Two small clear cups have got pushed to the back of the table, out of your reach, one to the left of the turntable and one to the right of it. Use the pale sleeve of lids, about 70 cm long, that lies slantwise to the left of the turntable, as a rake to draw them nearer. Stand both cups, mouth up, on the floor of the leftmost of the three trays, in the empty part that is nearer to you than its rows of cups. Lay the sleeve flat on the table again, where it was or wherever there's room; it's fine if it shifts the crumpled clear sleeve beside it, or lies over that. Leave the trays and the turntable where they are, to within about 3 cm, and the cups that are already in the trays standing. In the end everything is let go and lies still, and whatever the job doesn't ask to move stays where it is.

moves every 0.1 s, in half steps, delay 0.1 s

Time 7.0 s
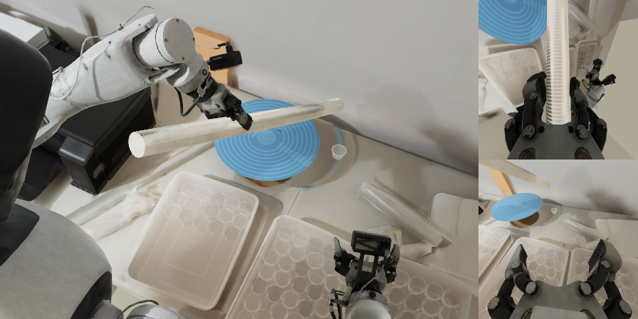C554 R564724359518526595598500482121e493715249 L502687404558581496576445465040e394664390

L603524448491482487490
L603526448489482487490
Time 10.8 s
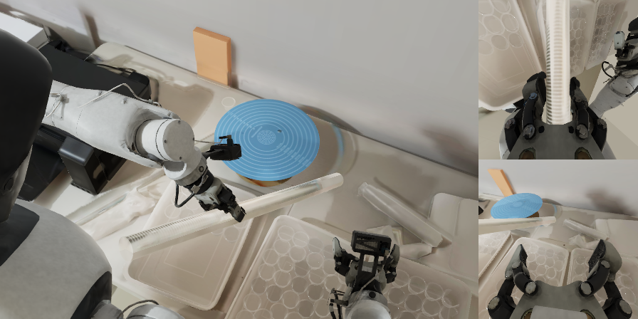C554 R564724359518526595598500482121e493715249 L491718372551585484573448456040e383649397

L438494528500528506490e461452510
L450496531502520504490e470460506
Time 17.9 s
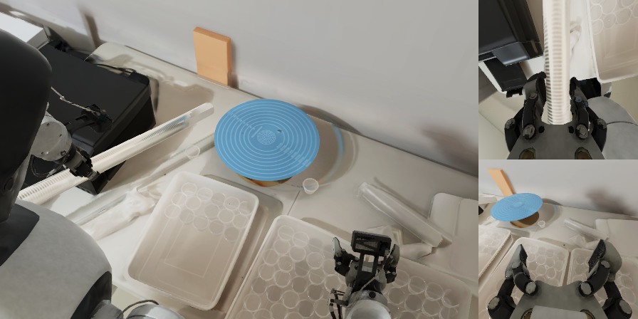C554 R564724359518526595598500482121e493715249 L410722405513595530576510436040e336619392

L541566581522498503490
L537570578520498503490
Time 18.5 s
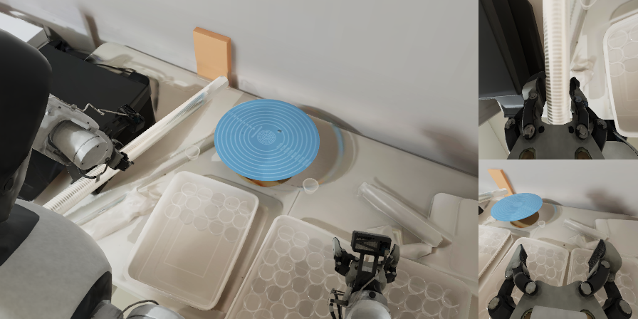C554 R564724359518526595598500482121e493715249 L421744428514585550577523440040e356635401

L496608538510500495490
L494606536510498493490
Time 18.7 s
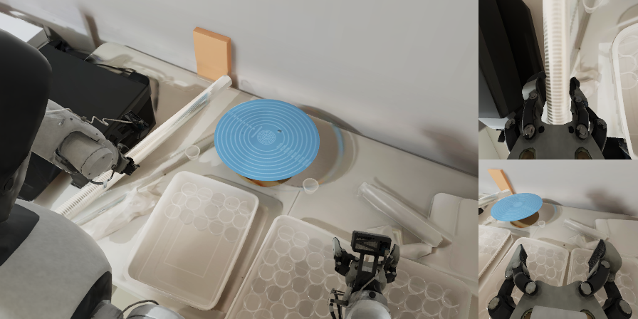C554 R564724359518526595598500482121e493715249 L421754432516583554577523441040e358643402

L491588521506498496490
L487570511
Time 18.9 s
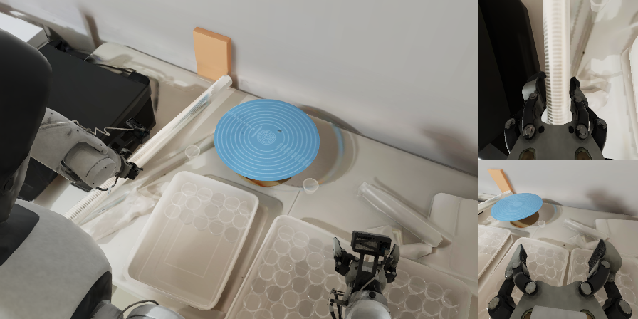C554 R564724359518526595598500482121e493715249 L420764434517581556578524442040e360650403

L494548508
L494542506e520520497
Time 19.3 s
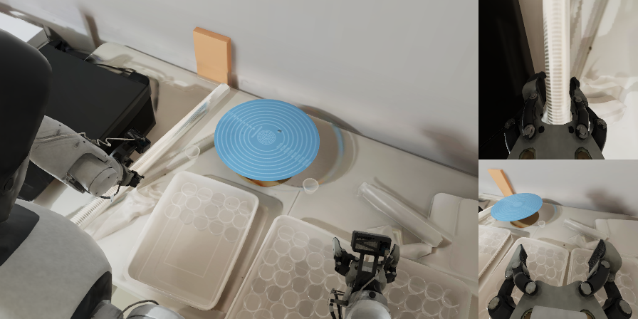C554 R564724359518526595598500482121e493715249 L420771435517581556578524442040e362656402

L496502502
hold
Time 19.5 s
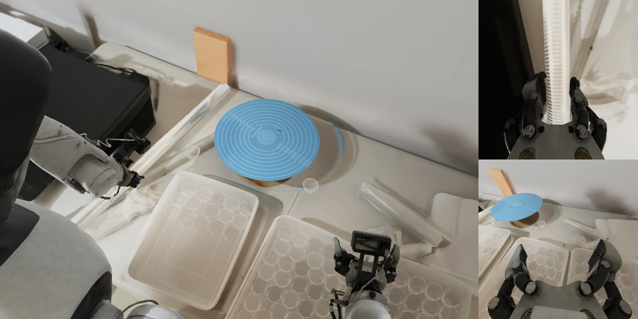C554 R564724359518526595598500482121e493715249 L420771435517581556578524442040e363656402

hold
L498500502500500500521
L498500502500500500521
L498500500500500500518
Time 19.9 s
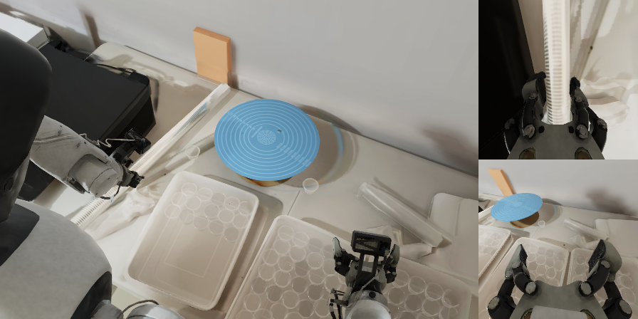C554 R564724359518526595598500482121e493715249 L420771435517581556578524442058e363656402

L498498500
L504476496e510472501
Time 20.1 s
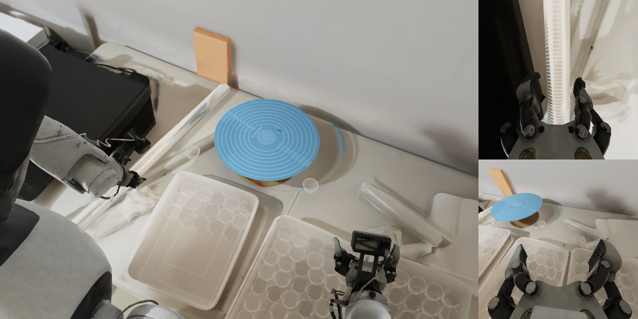C554 R564724359518526595598500482121e493715249 L420771435517581556578524442059e363655402

L508454493e508454500
L523424491
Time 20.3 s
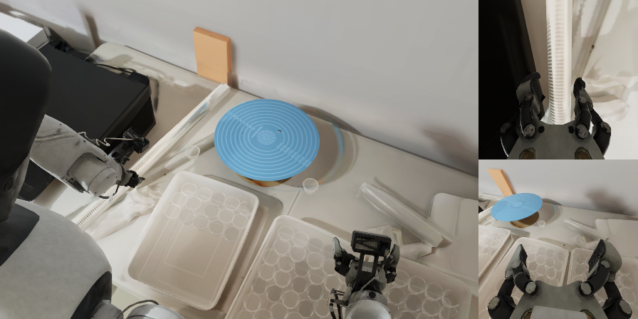C554 R564724359518526595598500482121e493715249 L420767435517581556578524442059e363651402

L525408489
L552416509499502488500
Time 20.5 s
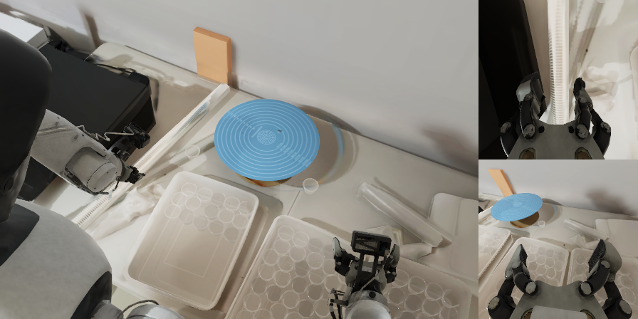C554 R564724359518526595598500482121e493715249 L421759434516581556578524442059e363646402

L576434527497502480500
L585468545497500476508
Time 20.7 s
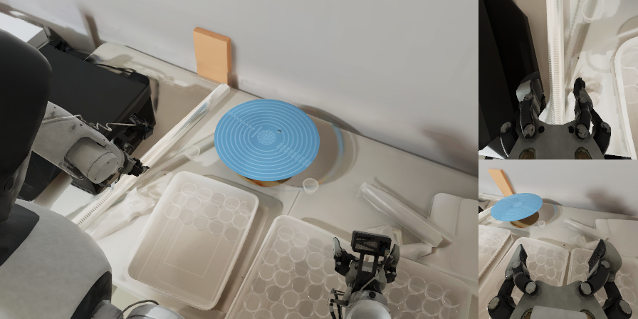C554 R564724359518526595598500482121e493715249 L428753436522581554579518441059e363642402

L593490556498500472508
L591512556495500476508
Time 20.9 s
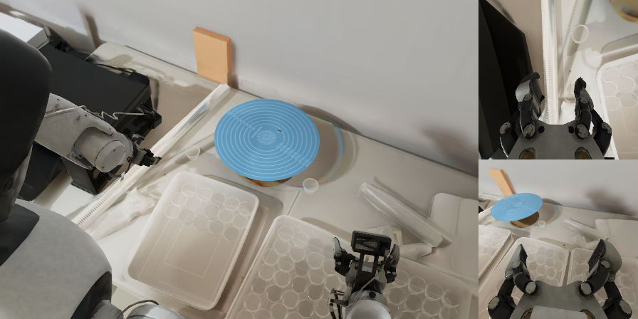C554 R564724359518526595598500482121e493715249 L438751441531579554580509441066e365644402

L589518554495500478500
L589528548499500486500
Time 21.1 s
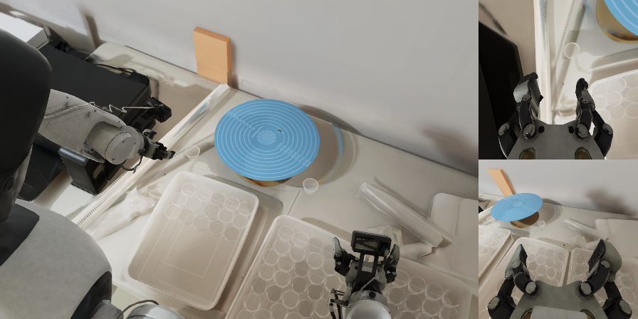C554 R564724359518526595598500482121e493715249 L447753447537577552580502440069e369649401

L583538545500500492500
L570538530
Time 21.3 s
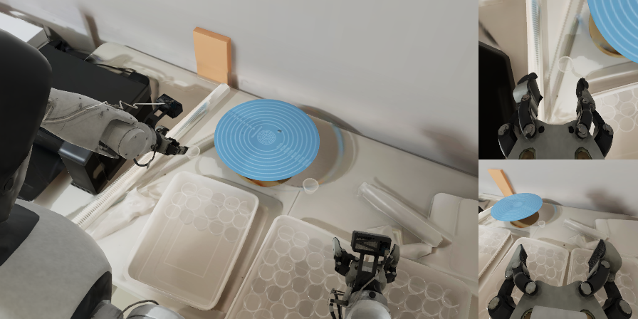C554 R564724359518526595598500482121e493715249 L455757451539576552580500440069e375654400

L551532525
L527518514
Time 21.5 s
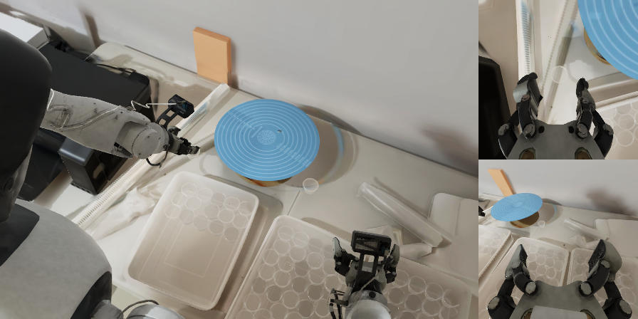C554 R564724359518526595598500482121e493715249 L460760454540576552580499440069e380659398

L510504505
hold
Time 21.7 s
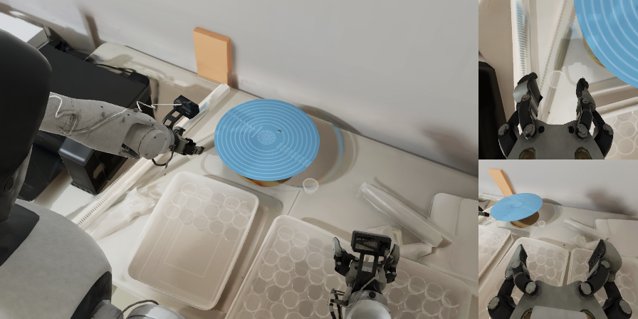C554 R564724359518526595598500482121e493715249 L462761454540575552580499440069e382661397

hold
hold
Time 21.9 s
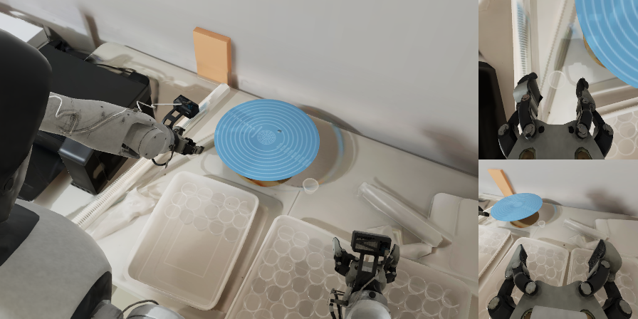C554 R564724359518526595598500482121e493715249 L462761454540576552580499440069e382661397

hold
L504516502500498500500
L504532506
L504546506498498500500
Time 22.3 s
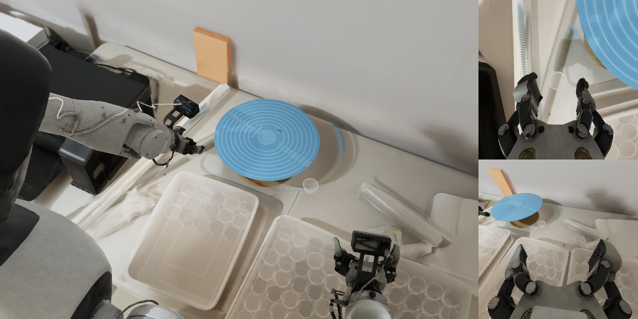C554 R564724359518526595598500482121e493715249 L462763455539575553581499441069e383663396

L502548508500496500500
L501546510
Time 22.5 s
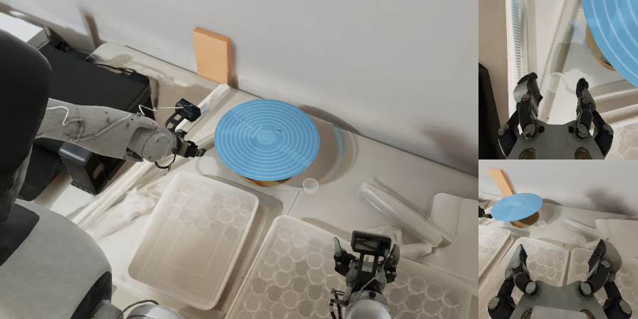C554 R564724359518526595598500482121e493715249 L462767456539575553581499442069e385668394

L504546508500498502500
L500528506500498502494
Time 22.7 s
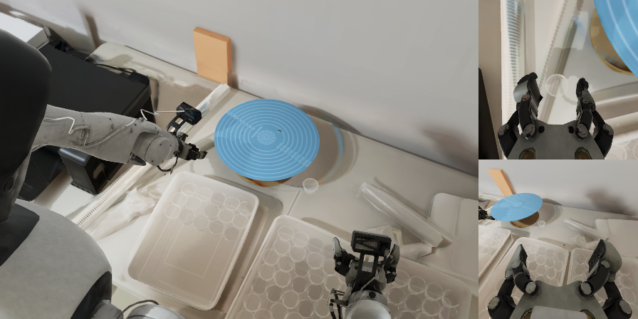C554 R564724359518526595598500482121e493715249 L463772457538576553582499442069e387672392

L498510502500498500494
L500502500500500500488
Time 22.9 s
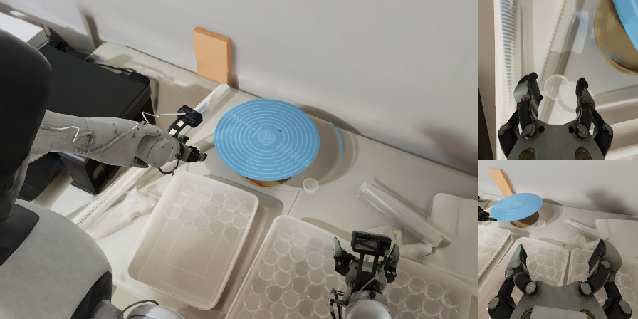C554 R564724359518526595598500482121e493715249 L463773457538576553582499443064e388674391

L500500502500500500488
L500500500500500500488
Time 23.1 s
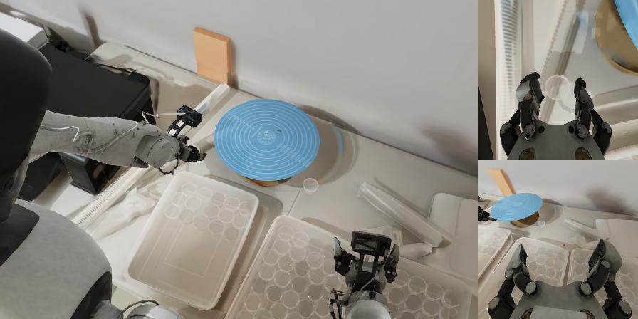C554 R564724359518526595598500482121e493715249 L463773457538576553582499443056e388674391

L500500498500500500488
L500502498500500500488
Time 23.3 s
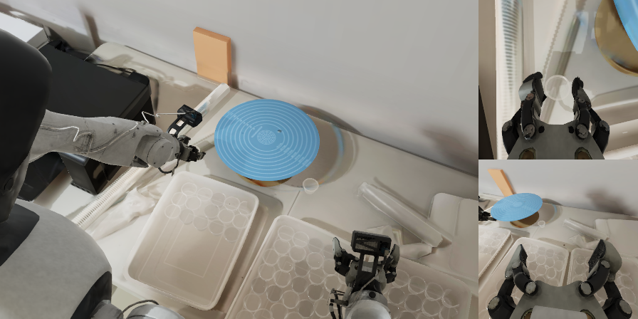C554 R564724359518526595598500482121e493715249 L463773457538576553582499443048e388674391

L500500500500500500488
L500500502500500500488
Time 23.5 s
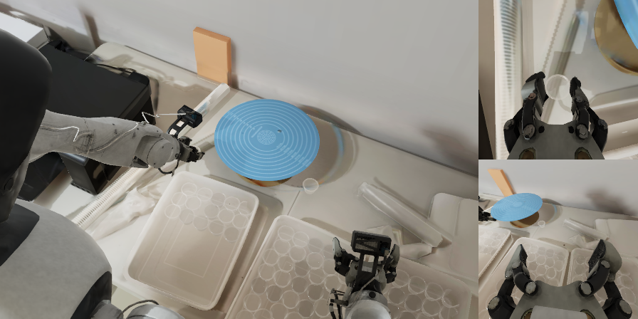C554 R564724359518526595598500482121e493715249 L463773457538576553582499443043e388674391

L500500502500500500488
L500500500500500500494
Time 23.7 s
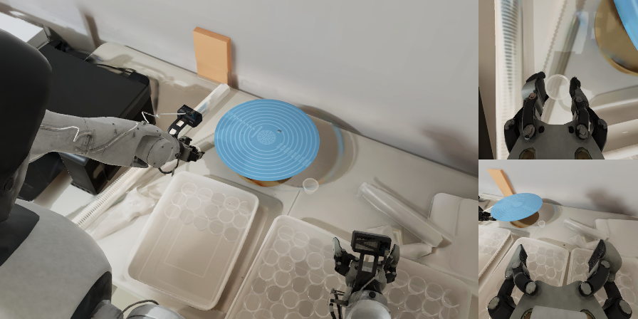C554 R564724359518526595598500482121e493715249 L463773458538576554582499443043e388674391

L500502498500500500494
L500502498500500500494
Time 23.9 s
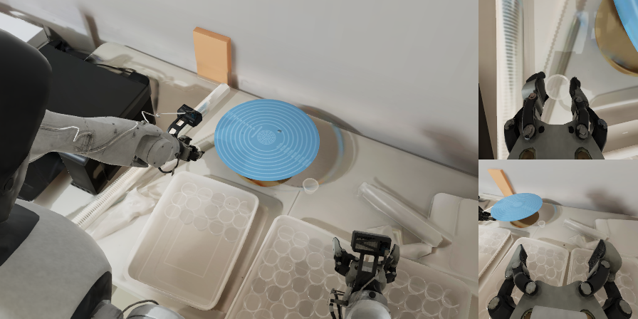C554 R564724359518526595598500482121e493715249 L463773457538576553582499443043e388674391

L500500498500500500504
hold
hold
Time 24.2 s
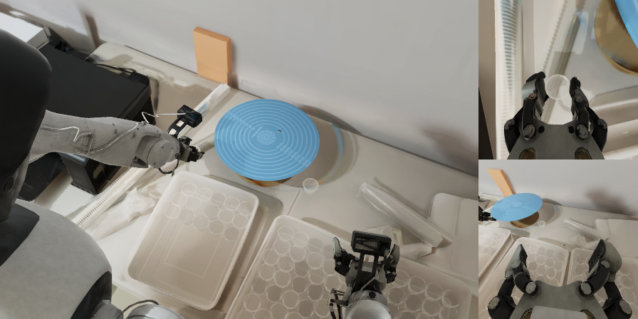C554 R564724359518526595598500482121e493715249 L463773457538576553582499443043e388674391

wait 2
L498476500
L496452498
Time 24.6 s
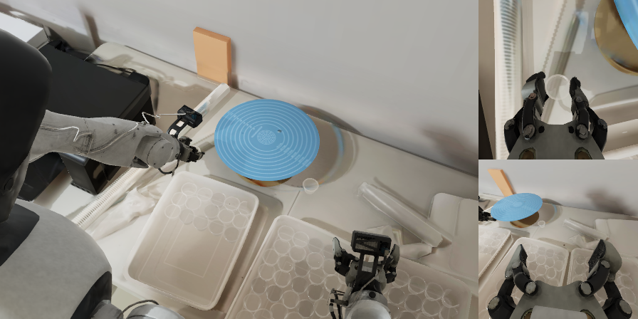C554 R564724359518526595598500482121e493715249 L462772456537576553582500443043e387672392

L498416496
L499398490
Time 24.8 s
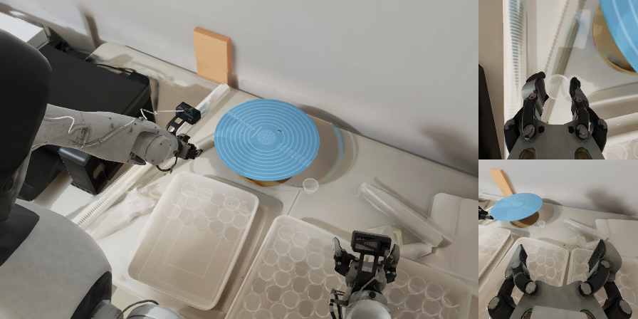C554 R564724359518526595598500482121e493715249 L461766456537576553582500443043e385665395

L500398466
L500408442e446432525
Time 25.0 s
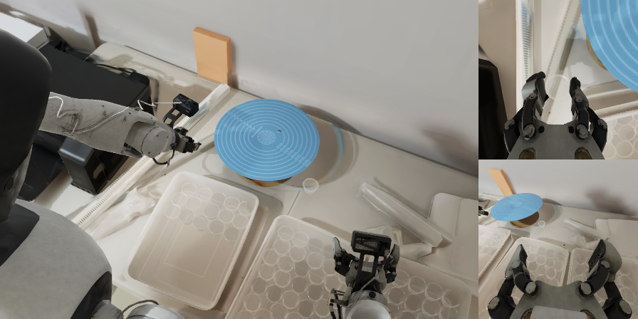C554 R564724359518526595598500482121e493715249 L461755454537575554583500444043e380657398

L502444408500506498500e451462517
L505470392498508498500
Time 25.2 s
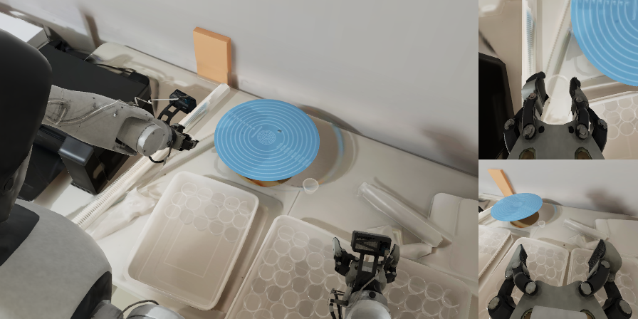C554 R564724359518526595598500482121e493715249 L460748444538575554582500442043e375652400

L503492382496508500500
L501496386498506498500
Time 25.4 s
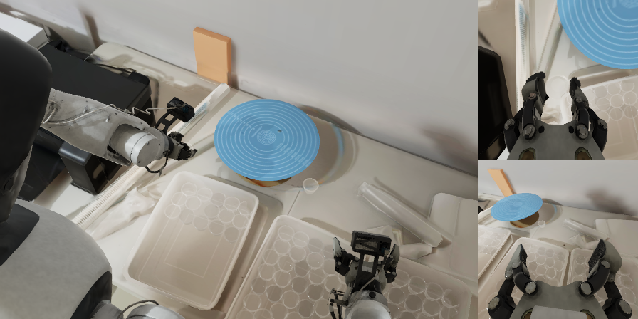C554 R564724359518526595598500482121e493715249 L460748435539575553581500441043e374651401

L499500386498506498500
L497504382498506500500
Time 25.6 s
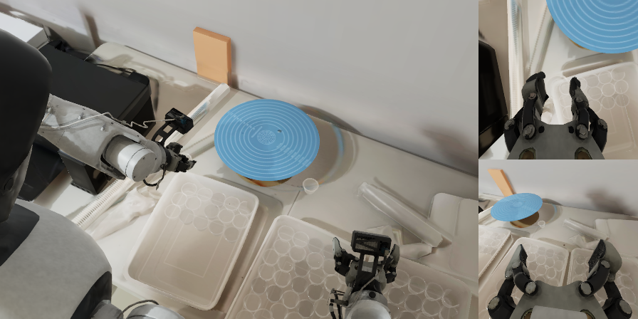C554 R564724359518526595598500482121e493715249 L460747424540575553580500440043e372652401

L499502384498506500500
L501502382498506500500
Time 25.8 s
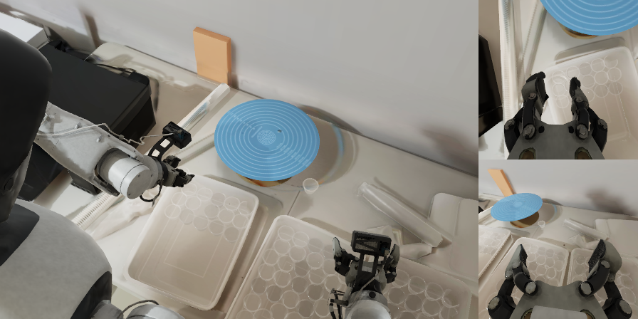C554 R564724359518526595598500482121e493715249 L459747413540575552579500439043e372655401

L501502384498506500500
L501500382498508500500
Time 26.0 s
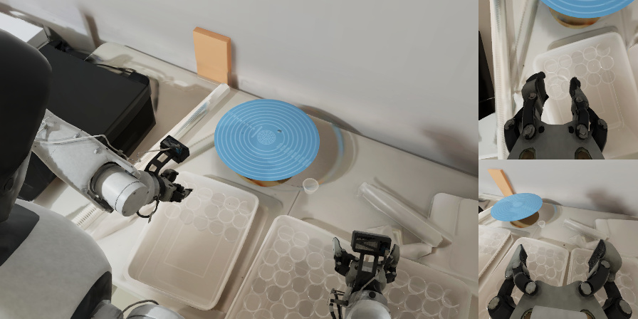C554 R564724359518526595598500482121e493715249 L459748399541576551578499438043e376656400

L499518394500508500500
L498536402500508500500
